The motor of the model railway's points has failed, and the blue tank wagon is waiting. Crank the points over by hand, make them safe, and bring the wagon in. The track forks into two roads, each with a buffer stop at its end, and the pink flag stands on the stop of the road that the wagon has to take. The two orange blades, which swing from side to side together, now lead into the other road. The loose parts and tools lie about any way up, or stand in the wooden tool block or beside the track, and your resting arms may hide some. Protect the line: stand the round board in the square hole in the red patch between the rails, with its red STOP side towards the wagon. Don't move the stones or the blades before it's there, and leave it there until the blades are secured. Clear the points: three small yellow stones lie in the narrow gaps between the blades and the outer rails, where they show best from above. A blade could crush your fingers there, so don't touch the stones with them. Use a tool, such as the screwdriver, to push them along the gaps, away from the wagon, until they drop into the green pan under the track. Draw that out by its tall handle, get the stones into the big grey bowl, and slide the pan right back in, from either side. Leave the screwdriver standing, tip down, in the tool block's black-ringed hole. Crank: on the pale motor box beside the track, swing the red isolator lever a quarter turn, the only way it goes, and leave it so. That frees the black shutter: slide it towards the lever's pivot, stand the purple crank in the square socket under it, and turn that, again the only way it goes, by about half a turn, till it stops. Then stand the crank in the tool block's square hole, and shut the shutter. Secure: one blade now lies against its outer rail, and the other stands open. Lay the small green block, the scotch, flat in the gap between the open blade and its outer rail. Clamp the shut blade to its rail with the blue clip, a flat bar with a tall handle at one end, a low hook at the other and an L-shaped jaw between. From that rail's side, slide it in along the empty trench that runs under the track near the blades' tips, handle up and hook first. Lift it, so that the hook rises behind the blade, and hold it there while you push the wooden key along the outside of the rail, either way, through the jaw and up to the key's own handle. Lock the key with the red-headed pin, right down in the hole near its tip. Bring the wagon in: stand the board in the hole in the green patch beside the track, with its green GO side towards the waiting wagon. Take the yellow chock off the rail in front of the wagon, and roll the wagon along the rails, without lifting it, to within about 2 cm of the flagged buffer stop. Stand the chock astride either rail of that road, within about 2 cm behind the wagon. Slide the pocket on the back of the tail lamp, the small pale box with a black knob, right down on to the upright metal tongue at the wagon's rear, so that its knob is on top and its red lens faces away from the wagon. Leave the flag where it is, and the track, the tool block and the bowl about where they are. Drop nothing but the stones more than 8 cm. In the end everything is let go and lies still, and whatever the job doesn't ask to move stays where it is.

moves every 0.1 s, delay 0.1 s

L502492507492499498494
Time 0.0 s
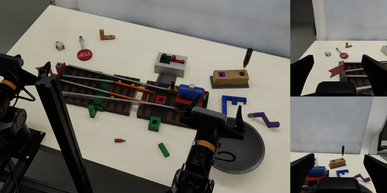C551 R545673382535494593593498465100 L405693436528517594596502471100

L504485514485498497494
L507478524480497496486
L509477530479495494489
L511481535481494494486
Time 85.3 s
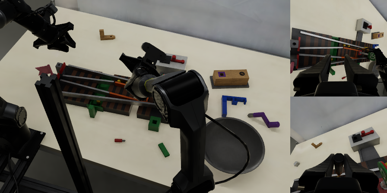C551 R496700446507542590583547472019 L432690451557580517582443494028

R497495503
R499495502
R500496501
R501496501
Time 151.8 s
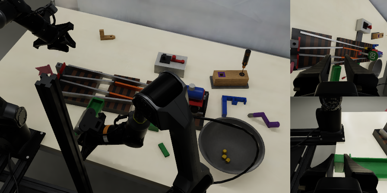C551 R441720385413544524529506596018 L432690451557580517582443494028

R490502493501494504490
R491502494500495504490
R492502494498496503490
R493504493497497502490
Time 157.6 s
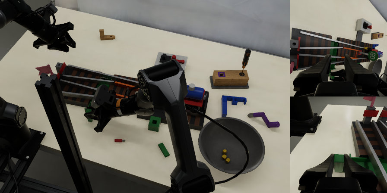C551 R447730416413545519522502598018 L432690451557580517582443494028

R502500506
R502500506
R502500507
R502500508
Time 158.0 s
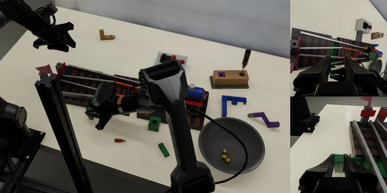C551 R447730419413545518522502598018 L432690451557580517582443494028

R502500507
R501501504
R500501502
hold
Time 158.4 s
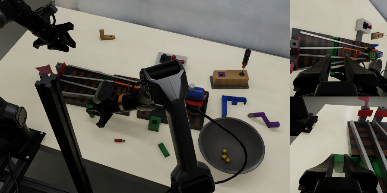C551 R448730421413545519522502598018 L432690451557580517582443494028

hold
R500500501500501500515
R500500501500501500515
R500501500500501500511
hold
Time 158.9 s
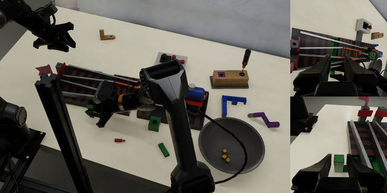C551 R448730421413545518521502598031 L432690451557580517582443494028

hold
hold
R505495498
R510490496
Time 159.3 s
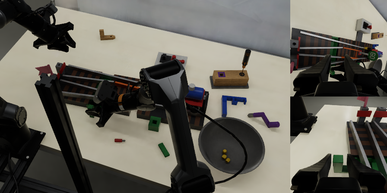C551 R448730421413545519522501597031 L432690451557580517582443494028

R515486495
R516484495
R519482506501504499500
R522480518503509498500
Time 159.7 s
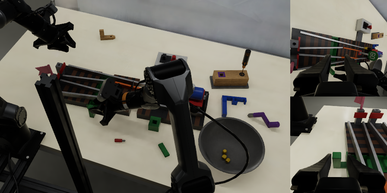C551 R452727421413545521524501597031 L432690451557580517582443494028

R517485516502508498500
R517489521500513496500
R518491526498518495500
R519492529496522495500
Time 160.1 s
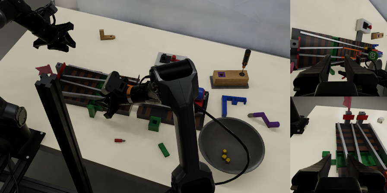C551 R458723427417547531533497594031 L432690451557580517582443494028

R518494528494523495500
R517494526494524496500
R517493526494524497500
R519491528495524497500
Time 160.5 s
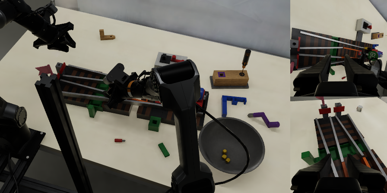C551 R464722436431555547556500583031 L432690451557580517582443494028

R521490530496524497500
R523489531496524497500
R525489531496525498500
R527490530496525498500
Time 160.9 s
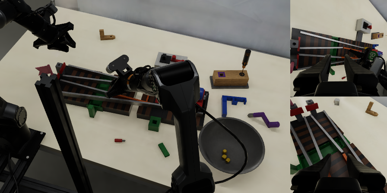C551 R472721446451562561578500562031 L432690451557580517582443494028

R528490530496525498500
R530487529495523497500
R531486528494522496500
R523491519495516497500
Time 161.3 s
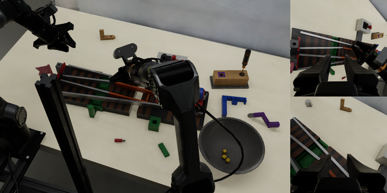C551 R481717456471566569592499539031 L432690451557580517582443494028

R526491518495514498500
R531489520494515498500
R533488521494515498500
R536487520494515499500
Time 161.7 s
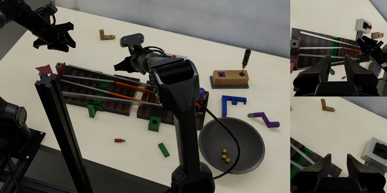C551 R490714463485571569597499523031 L432690451557580517582443494028

R538488519494516499500
R536490516494515499500
R538491515493515500500
R540491514493515501500
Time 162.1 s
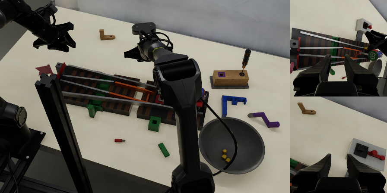C551 R500711468496574567600498509031 L432690451557580517582443494028

R542490514493515501500
R543494512491515502500
R541497509490514502500
R536500505490512502500
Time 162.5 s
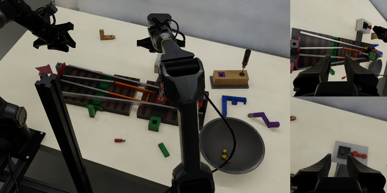C551 R513708473505580560600500491031 L432690451557580517582443494028

R525508501491509502500
R515513499493506502500
R509515499494504501500
R507513499495503501500
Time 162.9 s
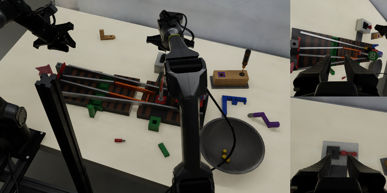C551 R520712474509586551598502480031 L432690451557580517582443494028

R507509500496502501500
R507506500497502501500
R507505500497502500500
R506506500497502500500
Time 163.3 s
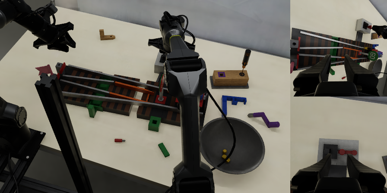C551 R521716474508588547598502479031 L432690451557580517582443494028

R506506500497502500500
R505504500
R505501500
R504498500
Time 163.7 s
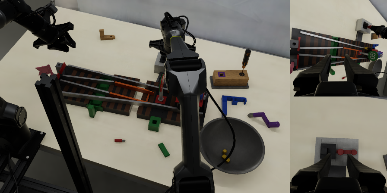C551 R522718474509589544597502477031 L432690451557580517582443494028

R503497500
R503497500
R503497500
R503497501
R502497501
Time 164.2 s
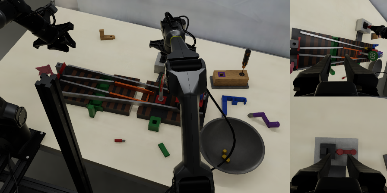C551 R523718474509589544597502477031 L432690451557580517582443494028

R501498500
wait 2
R501507504
R502513507
R502513507
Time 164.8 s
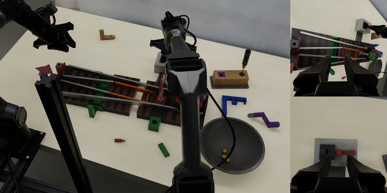C551 R523718474509589544597502477031 L432690451557580517582443494028

R502513507
R501511508
R500509508
R500507508
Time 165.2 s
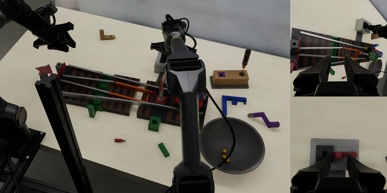C551 R524723475509590542597501476031 L432690451557580517582443494028

R500506508
R500503507503499500495
R500501506503499500495
R500500505503500500492
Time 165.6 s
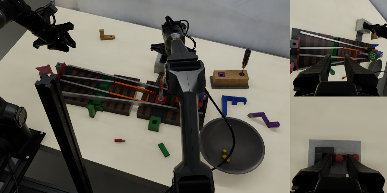C551 R524725476509590543597501476028 L432690451557580517582443494028

R500501503502500500495
R500501502
R500501502
hold
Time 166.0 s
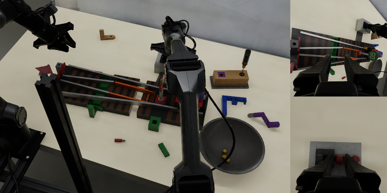C551 R524725477509589545597502477022 L432690451557580517582443494028

hold
R501501500500500500495
R501501500500500500495
R500501500500500500490
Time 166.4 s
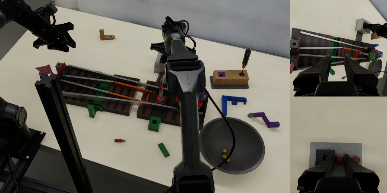C551 R524725477509589545597502477019 L432690451557580517582443494028

R500501500500500500492
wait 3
R500500501499499500505
R500500503
R501500505
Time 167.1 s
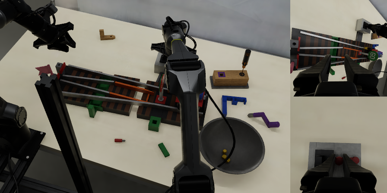C551 R524725478509589545597502476015 L432690451557580517582443494028

R502500505
R501500503
hold
hold
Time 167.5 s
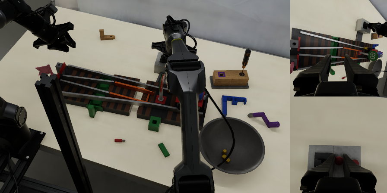C551 R525725479509589545597502476015 L432690451557580517582443494028

hold
hold
hold
hold
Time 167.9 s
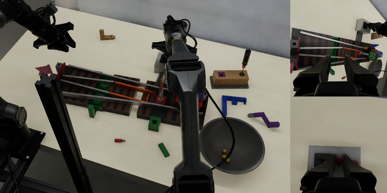C551 R525725479509589545597502477015 L432690451557580517582443494028

hold
R502500503
R505500507
R509500509
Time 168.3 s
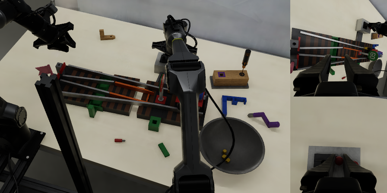C551 R525725480509589545597502477015 L432690451557580517582443494028

R511500509
R512500508
R513500507
R513500505
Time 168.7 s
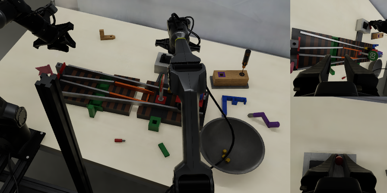C551 R528725483509589545597502477015 L432690451557580517582443494028

R512500503501501500500
R511500502
R512500501
R514499501
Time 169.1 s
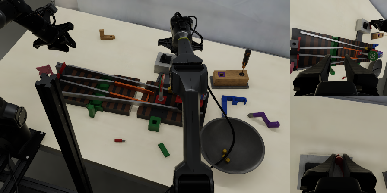C551 R530725484508589544598502479015 L432690451557580517582443494028

R516499500
R515499500
R513499500
R510499499
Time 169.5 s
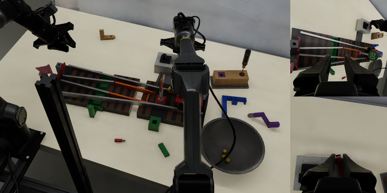C551 R533725484508589545598502478015 L432690451557580517582443494028

R507499499
R506499499
R506499499
R505499500
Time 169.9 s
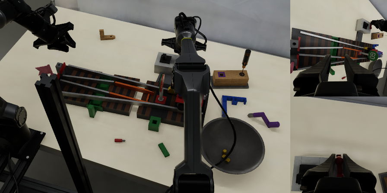C551 R534725484508589545598502478015 L432690451557580517582443494028

R503500500
hold
hold
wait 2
R501500500500500500514
